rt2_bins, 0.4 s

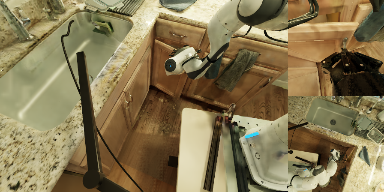R 273 -553 -307, -37 -63 -68, -87 50 1, 8. Camera 434 240 520, 10 -52 -85, -98 -19 0

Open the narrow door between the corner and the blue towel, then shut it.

0 117 107 128 126 128 145 255
